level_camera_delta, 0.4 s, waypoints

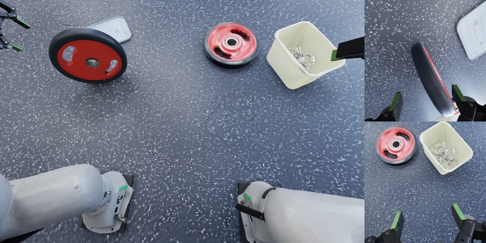R 376 303 256, 5 86 51, 100 -1 -8, 87. L -561 407 453, 28 95 11, 7 -14 99, 88. Camera 717, -3 94 33, 100 3 0

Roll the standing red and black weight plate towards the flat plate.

L499512507492480490500
